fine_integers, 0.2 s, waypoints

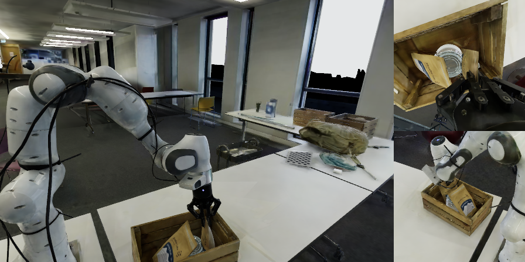R 492 -219 165, 2 -22 -97, 90 -43 12, 12. Camera 72 -742 724, 55 79 -28, 83 -56 3
49241,-21892,16537,24891,15505,-1451,1155

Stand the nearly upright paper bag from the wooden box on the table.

50230,-21914,20845,24919,15498,-1482,3
